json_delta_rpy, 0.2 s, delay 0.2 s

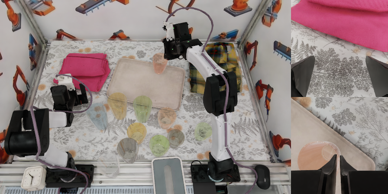R 543 -117 129, 60 36 -71, 42 -90 -11, 5. L 369 338 44, 88 12 -46, 13 -99 0, 95. Camera -166 -4 960, 49 -1 -87, 0 -100 1

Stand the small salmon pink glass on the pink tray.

{"right": {"position": {"x": 0.0, "y": 0.0, "z": 0.6}, "grip": 0.00}}
